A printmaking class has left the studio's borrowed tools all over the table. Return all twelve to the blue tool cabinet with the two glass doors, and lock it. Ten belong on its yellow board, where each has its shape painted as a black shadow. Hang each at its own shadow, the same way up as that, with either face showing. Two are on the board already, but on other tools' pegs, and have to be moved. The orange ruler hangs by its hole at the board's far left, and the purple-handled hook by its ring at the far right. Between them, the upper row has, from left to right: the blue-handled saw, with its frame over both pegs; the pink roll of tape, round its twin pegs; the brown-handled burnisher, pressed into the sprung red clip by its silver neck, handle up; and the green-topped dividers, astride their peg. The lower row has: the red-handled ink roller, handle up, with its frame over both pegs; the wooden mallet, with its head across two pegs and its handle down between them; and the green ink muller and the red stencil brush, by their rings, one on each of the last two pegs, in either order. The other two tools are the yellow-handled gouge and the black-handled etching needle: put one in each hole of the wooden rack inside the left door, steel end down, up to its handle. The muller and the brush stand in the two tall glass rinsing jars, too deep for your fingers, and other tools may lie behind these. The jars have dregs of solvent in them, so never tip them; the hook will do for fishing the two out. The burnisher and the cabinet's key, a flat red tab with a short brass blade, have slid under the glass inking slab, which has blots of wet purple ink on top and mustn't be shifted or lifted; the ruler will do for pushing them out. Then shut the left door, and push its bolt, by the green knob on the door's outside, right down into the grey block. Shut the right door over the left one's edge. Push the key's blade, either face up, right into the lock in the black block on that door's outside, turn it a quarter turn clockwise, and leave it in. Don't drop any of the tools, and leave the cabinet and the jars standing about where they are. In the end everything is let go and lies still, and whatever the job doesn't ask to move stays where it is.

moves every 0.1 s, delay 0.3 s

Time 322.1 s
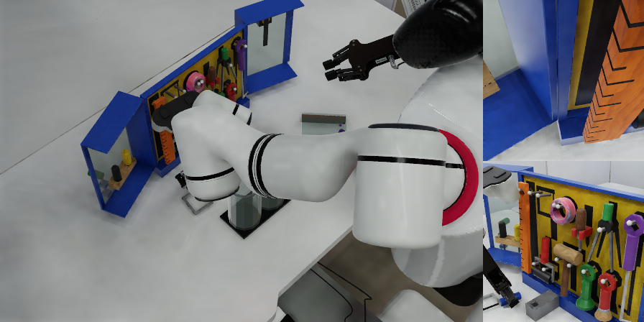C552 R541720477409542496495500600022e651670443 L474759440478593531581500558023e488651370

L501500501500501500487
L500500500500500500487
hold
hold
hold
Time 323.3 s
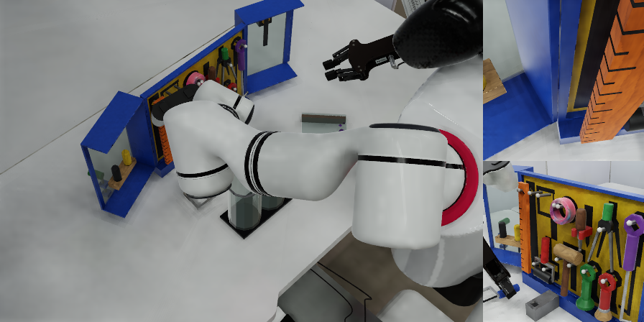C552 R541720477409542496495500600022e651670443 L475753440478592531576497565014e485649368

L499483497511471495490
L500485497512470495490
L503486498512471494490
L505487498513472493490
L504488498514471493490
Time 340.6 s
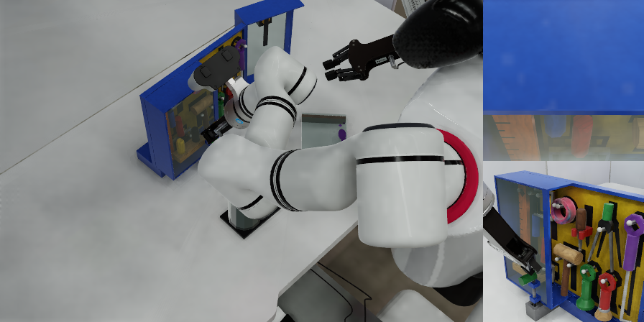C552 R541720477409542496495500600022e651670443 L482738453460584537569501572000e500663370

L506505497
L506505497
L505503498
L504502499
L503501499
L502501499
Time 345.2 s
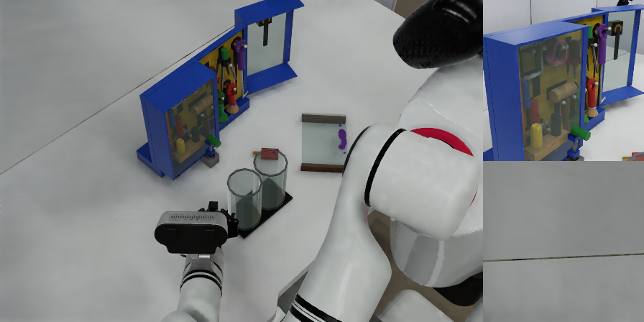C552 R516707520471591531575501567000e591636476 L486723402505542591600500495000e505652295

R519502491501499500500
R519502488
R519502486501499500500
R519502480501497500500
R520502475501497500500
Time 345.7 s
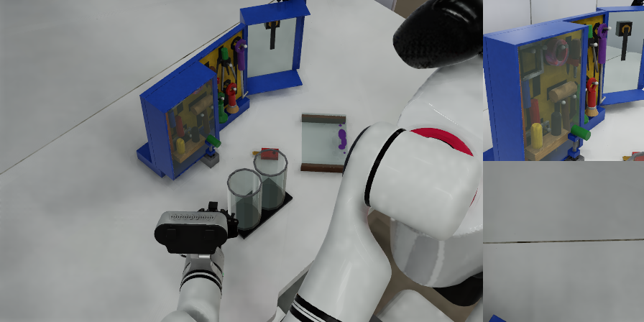C552 R523706513469590532573501568000e601640479 L486723402505542591600500495000e505651295

R518503469501497500500e516517496
R514502465501497501500e511519494
R506503460501497501500
R502503461501496501500
R495501461501496501500
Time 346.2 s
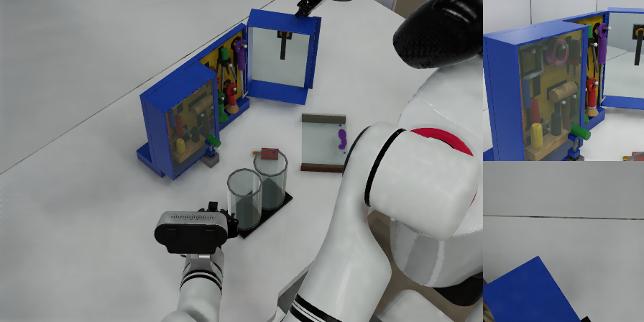C552 R530706500466588532569501572000e608645479 L486723402505542591600500495000e505651295

R492501462501496501500
R484500462501495502500
R480500464502495502500e476514484
R475499467502495502500e472513482
R471499467501495503500
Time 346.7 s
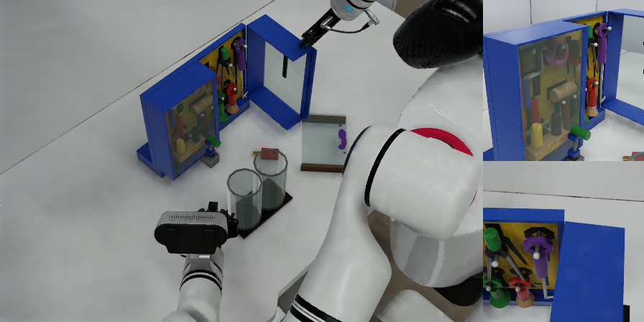C552 R528707479462587532564500577000e603651474 L486723402505542591600500495000e505651295

R468499474501496502500
R465499478501496502500
R463498484501496503500
R464499488501496502500
R470499494501497502500e483499488
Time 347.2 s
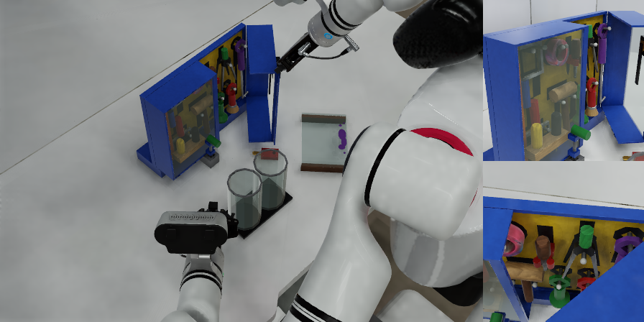C552 R513707465457584531558500581000e591654467 L486723402505542591600500495000e505651295

R475498496501497502500e488500490
R482499499
R485499500
R487499500501499501500
R488499500
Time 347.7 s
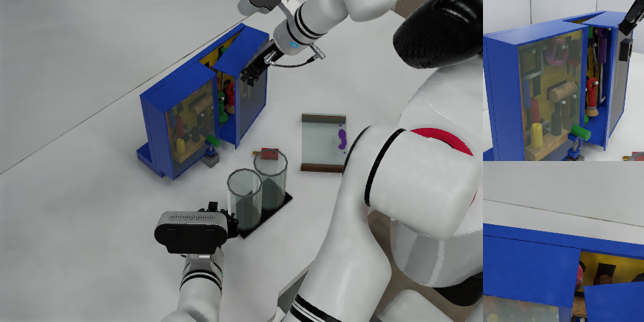C552 R499707463453583530554500584000e582653462 L486723402505542591600500495000e505651295

R489499501501498501500
R490499502
R494499502
R498499500
R499499500
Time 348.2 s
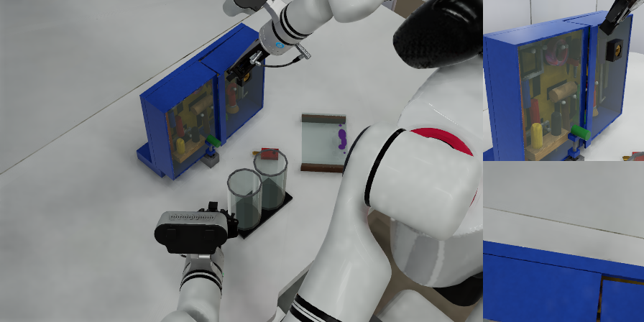C552 R493707463452582530552500585000e579652461 L486723402505542591600500495000e505651295

R499499501
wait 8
R507499493
R514499486
R524506481493495498514
R530510480487489496510
R537516491483486496521
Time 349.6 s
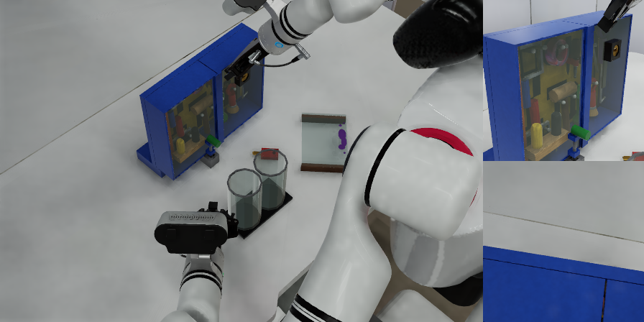C552 R494705461450581531552500585000e583653463 L486723402505542591600500495000e505651295

R541522494481482496513
R548531505485483497521
R550535509488485499514
R551540514497490500508e557519494
R547539516504493502500e554520486
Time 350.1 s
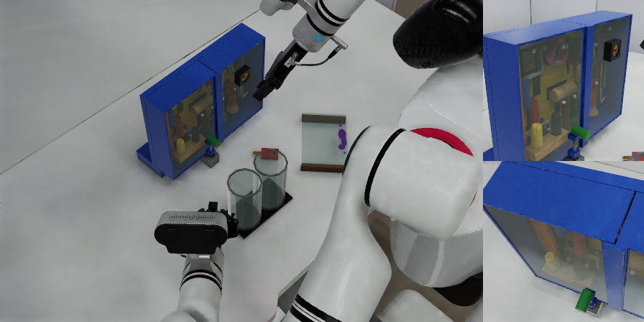C552 R511713454449586492523522595028e602658469 L486723402505542591600500495000e505651295

R544539512510495502500
R543538516515499502500
R533528511514500502500
R524521507510501501500
R511510500504501500500
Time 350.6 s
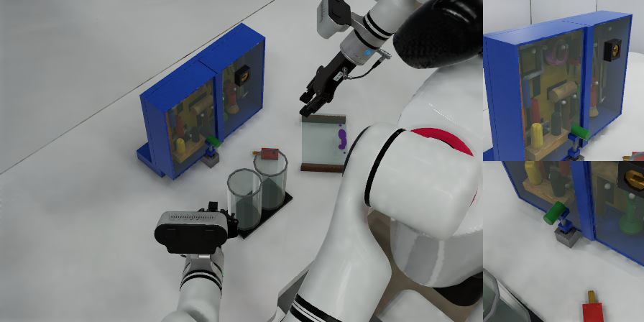C552 R533732463447584496508509599035e628665465 L486723402505542591600500495000e505651295

R505505496e502505492
R501501495
R502502495
R502502496
R502502496
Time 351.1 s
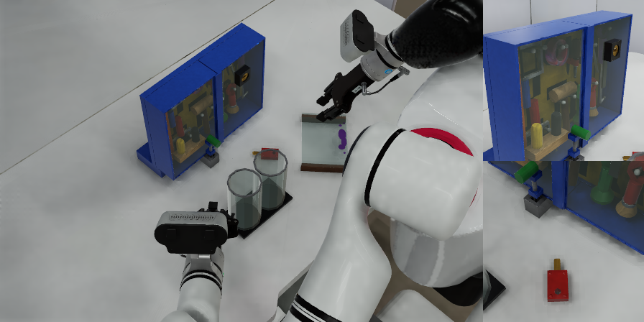C552 R539737466446584506509499600035e637669458 L486723402505542591600500495000e505651295

R501502496
R501501497
hold
hold
hold
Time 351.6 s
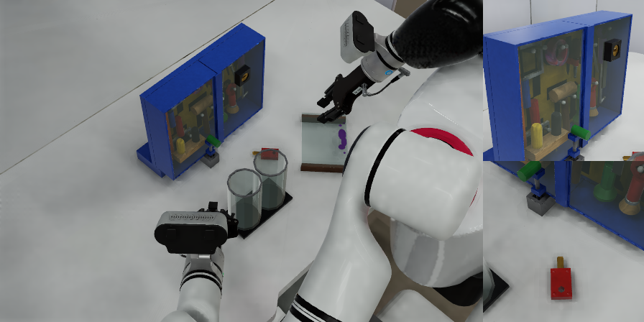C552 R539737465446584505509500600035e637670456 L486723402505542591600500495000e505651295

hold
R491503495501500504500
R481506491501500508500
R470511485500500512500
R462514483501500515500
R462520483500500514500
R464524486500500513500
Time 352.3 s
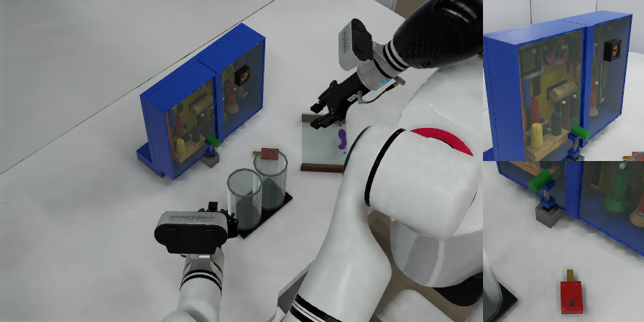C552 R532740462438578506509500600035e636673452 L486723402505542591600500495000e505651295

R473524492501500509500e482510486
R479521495500500506500e481506495
R484516498499500503500
R489513500
R490511501501500501496
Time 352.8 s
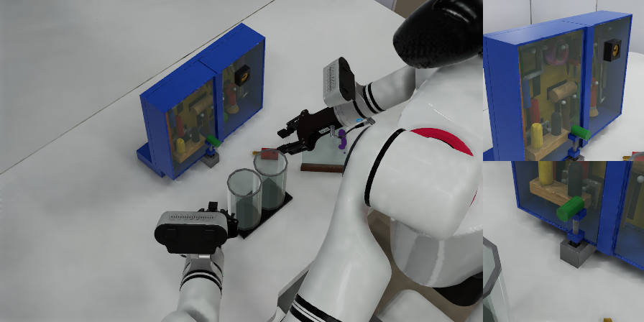C552 R517752456424565506508500600035e630679443 L486723402505542591600500495000e505651295

R492512500
R494506499
R496500500
R499500500500500500468
R499500500500500500468
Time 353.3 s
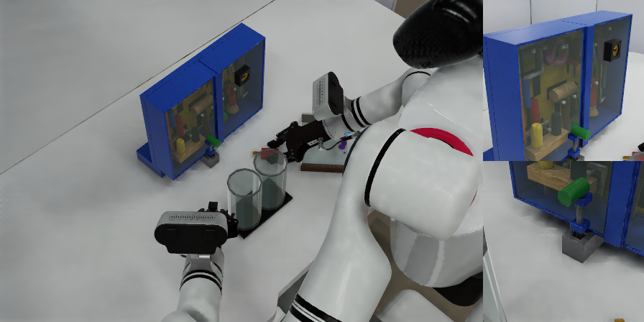C552 R513759456424565506508500600032e624679444 L486723402505542591600500495000e505651295

R499500501500500500478
R500500501500500500478
R500500501500500500478
hold
R500491500
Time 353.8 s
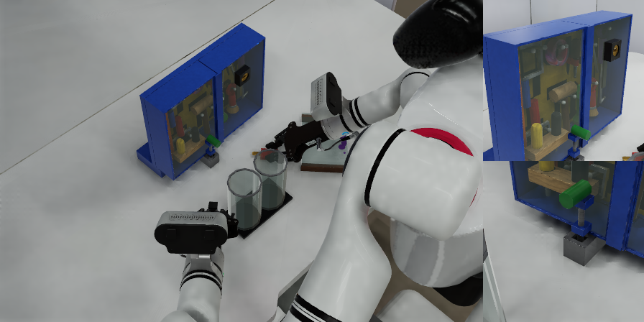C552 R513759456424564506508500600023e624680444 L486723402505542591600500495000e505651295

R500483500
R500482502502502503490
R502486503505504506490
R501485502507506510490
R500481503507508513490
R501480504507509513490
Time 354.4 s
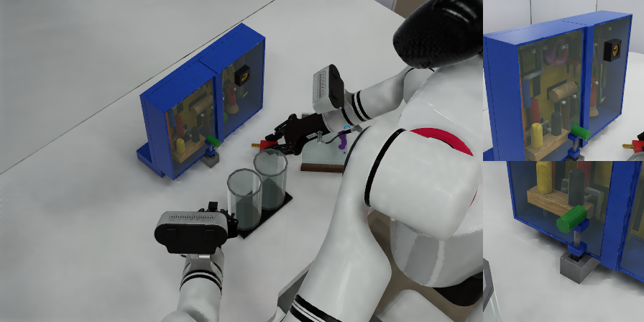C552 R513752457421561511511496599023e627681438 L486723402505542591600500495000e505651295

R501480505507510513490
R501479506506510514490
R501477507506509515490
R501473506505509514490
R500469505502510513490e498500491
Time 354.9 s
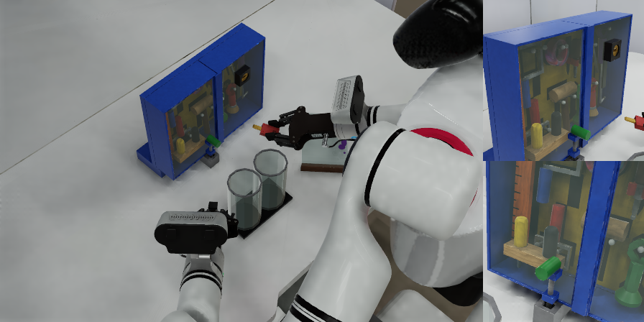C552 R513741460413537531528487595023e630683421 L486723402505542591600500495000e505651295

R500467505496510509490e505498489
R502469505490509504490
R501480501491505501490
R501493498493502499490
R500497499495502498490
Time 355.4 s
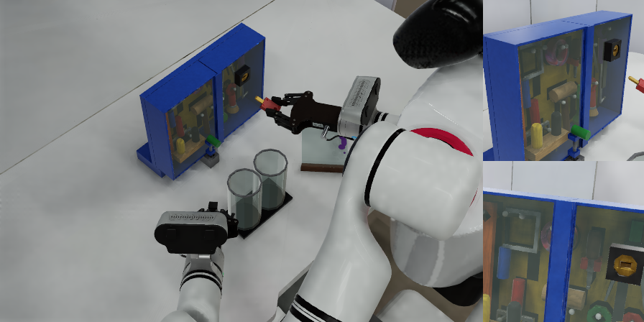C552 R513724463414522545545492589023e631682414 L486723402505542591600500495000e505651295

R499495499495502499490
R499495499494502499490
R499495499494502499490
R499495498494502500490
R500494499495502499490
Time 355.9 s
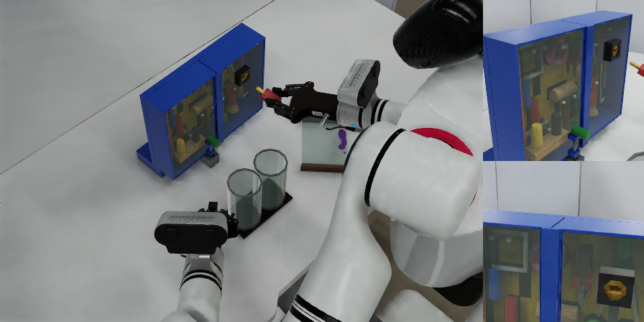C552 R513722462416529546547496588023e632682411 L486723402505542591600500495000e505651295

R500495499495502498490e503502524
R499496499495502498490e502502531
R499496501498501497490
R499496500497501498490
R498495499495502497490
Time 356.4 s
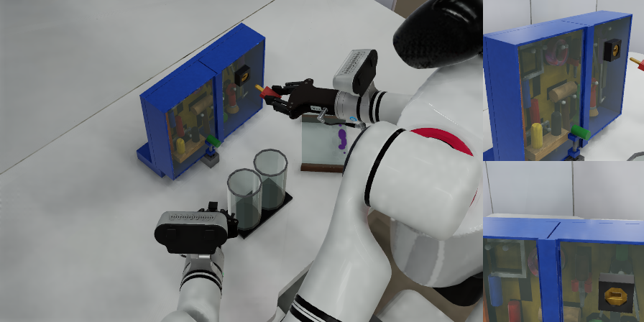C552 R513719462419536546550503586023e632682416 L486723402505542591600500495000e505651295

R498493498494503495490e487501528
R495491497492505492490e472503528
R493490498492506488490
R489490496492509489490
R487491495493510490490
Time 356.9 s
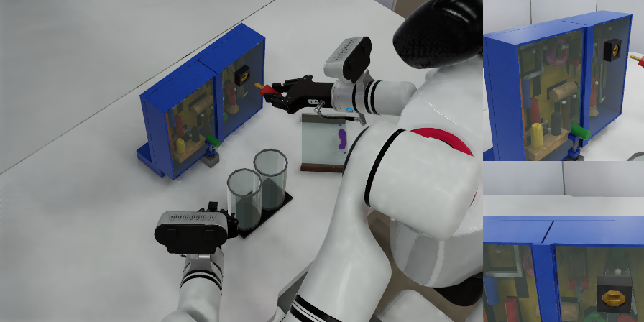C552 R513718462426548547556505583023e625682428 L486723402505542591600500495000e505651295

R488492499499507491490
R489492499501505494490
R494496499501502497490
R497497499
hold
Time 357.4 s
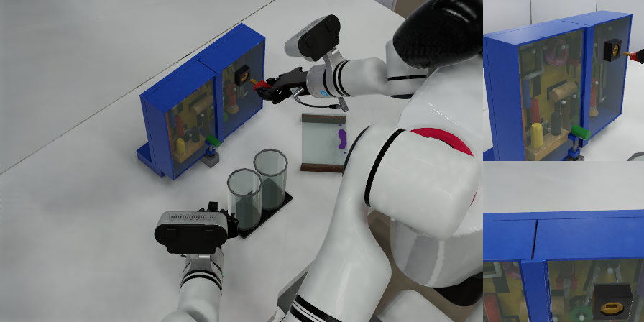C552 R509715462445565553569501572023e603680438 L486723402505542591600500495000e505651295

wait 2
R500500501
R499500501
R498500502e494493514
R497500503e492490519
R496499505
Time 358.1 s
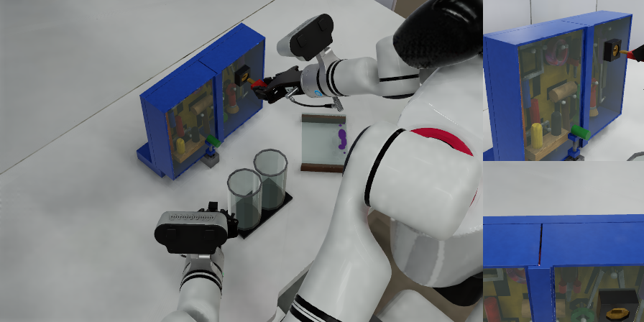C552 R508715462445564553569500572023e598677441 L486723402505542591600500495000e505651295

R496499504
R496499503
R497499503e492488517
R497500502e490486520
R497498505
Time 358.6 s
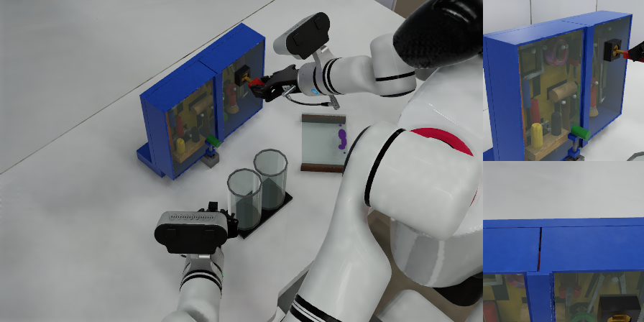C552 R507715463445564553569500572023e595674446 L486723402505542591600500495000e505651295

R498499503
R498500502
R497500502e493489512
R497499502e491486514
R499499502
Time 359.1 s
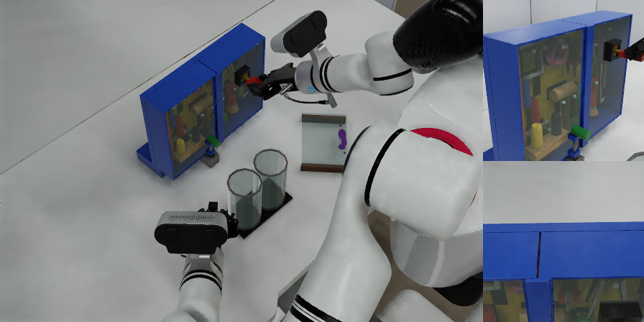C552 R506715464445564553569500572023e593671451 L486723402505542591600500495000e505651295

hold
hold
hold
R498500502
R497500503
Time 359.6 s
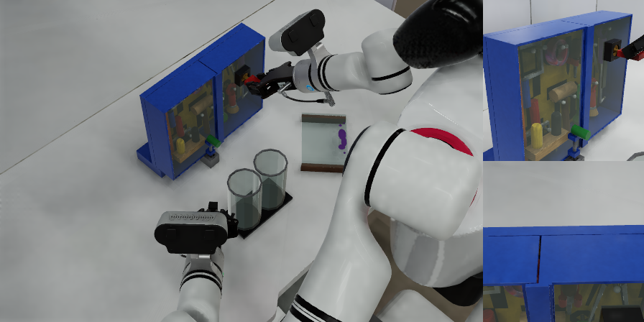C552 R505715465445564553569500572023e591667454 L486723402505542591600500495000e505651295

R496499503
R496499503e494490508
R497500502e495491508
R499499502
hold
hold
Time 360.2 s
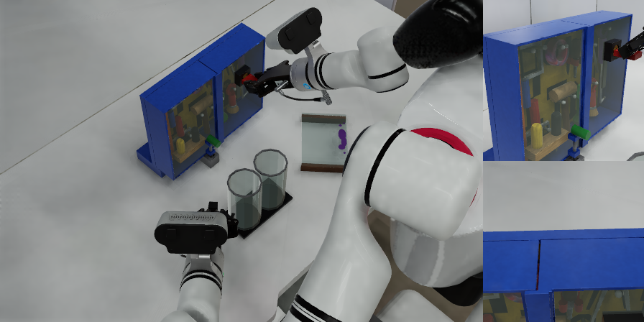C552 R504715466445564553569500572023e590666456 L486723402505542591600500495000e505651295

R499499500496500504490
R499499500492500508490
R500500501489500511490
R500500501487500513490
R501500502486500513490
R501500502486500513490
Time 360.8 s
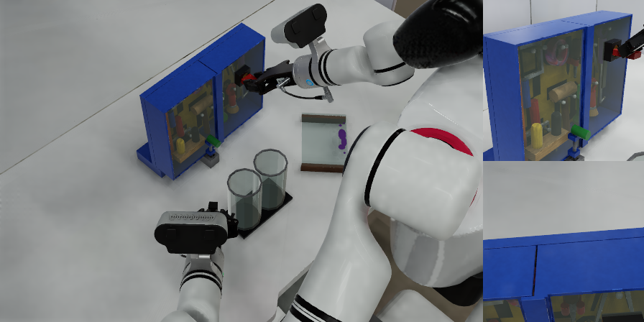C552 R504715466439564547569514571023e597666459 L486723402505542591600500495000e505651295

R500500501486500513490
R500500501486500513490
R501500501486500513490
R501500501487500513490
R501500501487500513490
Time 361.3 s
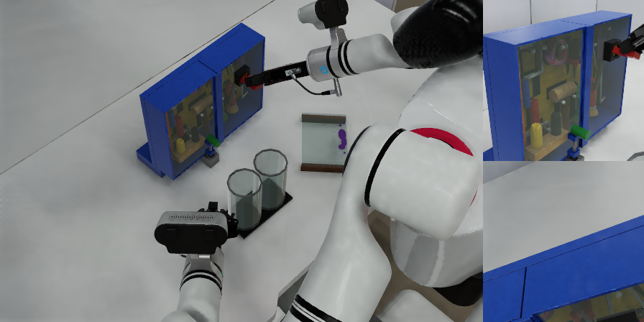C552 R504715466424557531561548563023e615669462 L486723402505542591600500495000e505651295

R501500501487500513490
R501500501487500513490
R501500501486500513490
R501500500486500513490
R501500500487500513490
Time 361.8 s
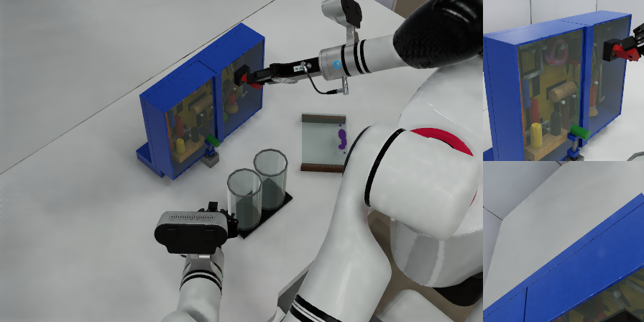C552 R504715466412543518546575548023e629671457 L486723402505542591600500495000e505651295

R501500500486500513490
R500500500486500513490
R500500500486501513490
R500500500485501513490
R500500500485501513490
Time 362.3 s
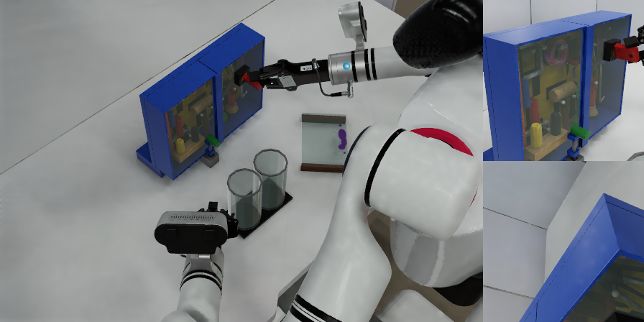C552 R504715466403524509526593527023e633675449 L486723402505542591600500495000e505651295

R499499500487500513490
R499499500489500511490
R498499500491501508490
R498499500492501506490
R499499500493500506490
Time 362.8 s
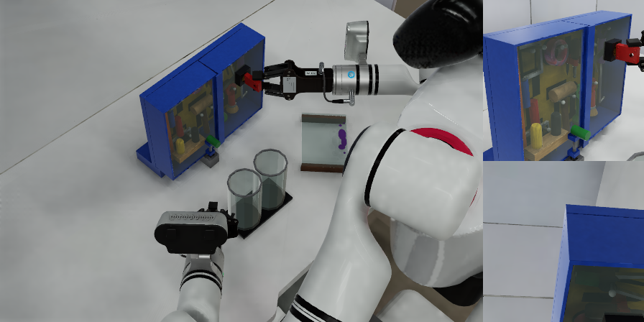C552 R505715466400505506506600506023e628679444 L486723402505542591600500495000e505651295

R499499500495500505490
R498499500496500504490
R498499500495500504490
R499499500495500505490
R499499500497501503490
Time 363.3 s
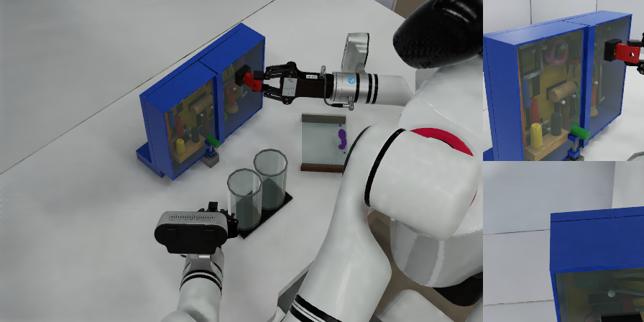C552 R505715466400495506494600494023e619680443 L486723402505542591600500495000e505651295

R498499500
hold
hold
hold
R500499500500500500540
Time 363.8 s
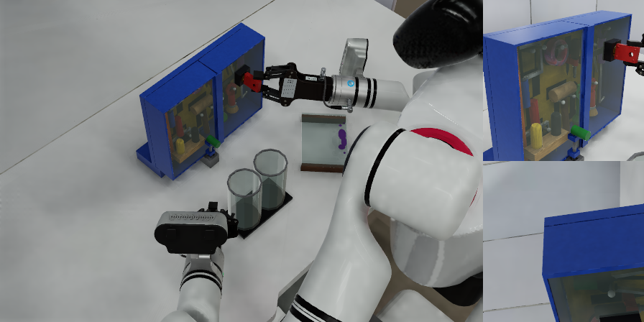C552 R504715466401491507491599489023e615680442 L486723402505542591600500495000e505651295

R500499500500500500540
R500500500500500500534
R500501500500500500514
hold
hold
hold
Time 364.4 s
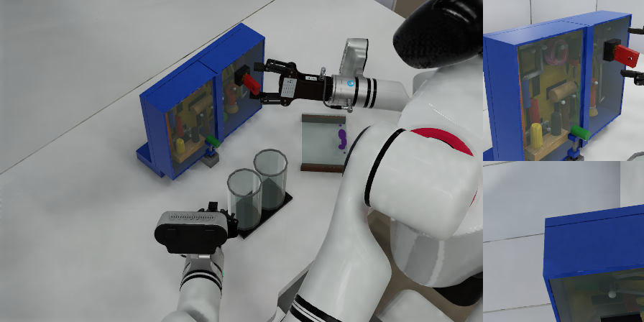C552 R505716467401491508491599489063e615680442 L486723402505542591600500495000e505651295

hold
R507500499
R515501499
R523505501
R526505502
R526504505
R525504507
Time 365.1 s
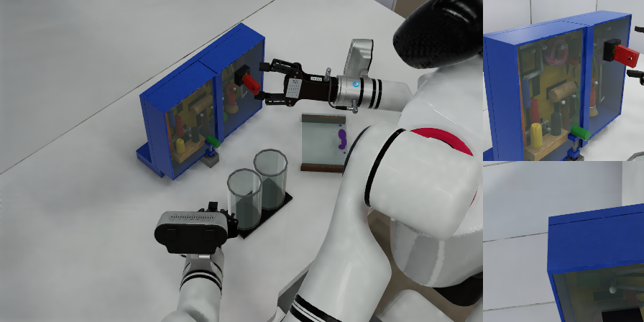C552 R509715466401490507490599489063e619680442 L486723402505542591600500495000e505651295

R522503507
R519504506
R512504503
R505503501
R501502499
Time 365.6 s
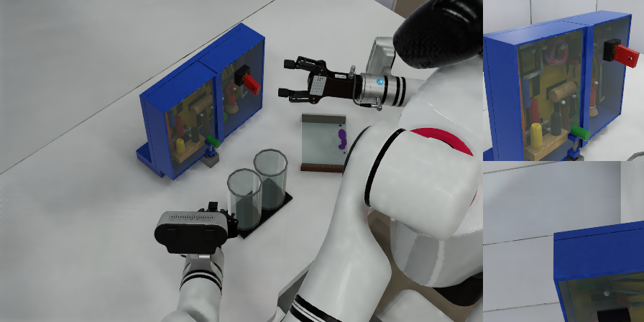C552 R520716469401490508490599489063e625680442 L486723402505542591600500495000e505651295

R501502499
R501502499
R501502499
hold
hold
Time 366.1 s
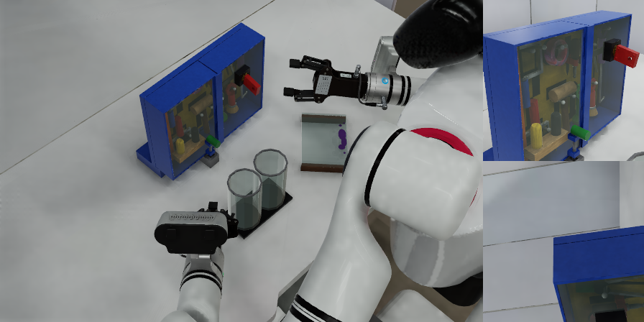C552 R521716469401491508490599489063e626680443 L486723402505542591600500495000e505651295

hold
hold
hold
hold
hold
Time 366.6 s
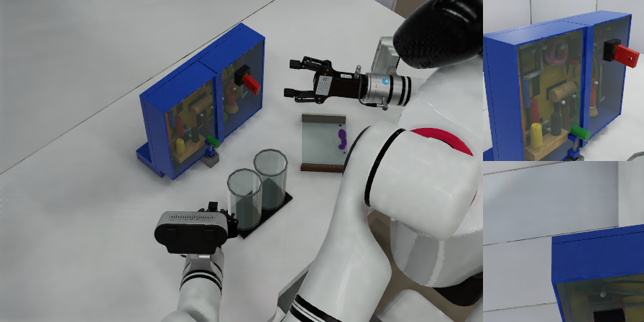C552 R521716469401491507490599489063e626680443 L486723402505542591600500495000e505651295

hold
hold
hold
hold
hold
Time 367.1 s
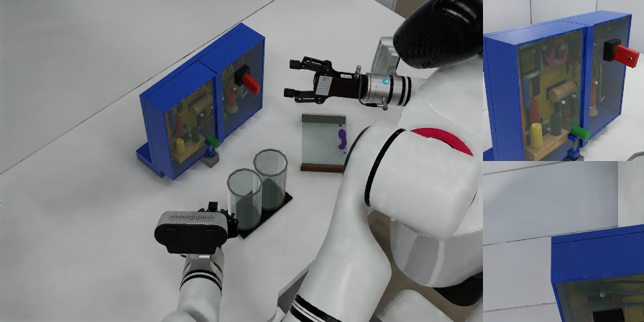C552 R521716469401491507490599489063e627680443 L486723402505542591600500495000e505651295

done
